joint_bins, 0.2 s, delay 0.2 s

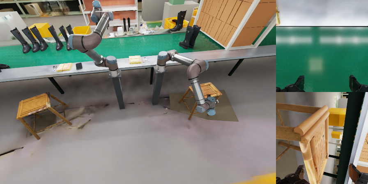R joints -67 -10 55 -72 -41 -77, -406 -837 -208, 83 -47 -29, 32 -3 95, 88. L joints 72 -125 111 -102 -81 -15, 380 370 420, 47 1 -88, 0 100 2, 87. Camera -1172 142 906, 66 -8 -74, -13 -99 -2

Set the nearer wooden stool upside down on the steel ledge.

127 131 126 130 130 130 255 128 128 128 128 128 128 254
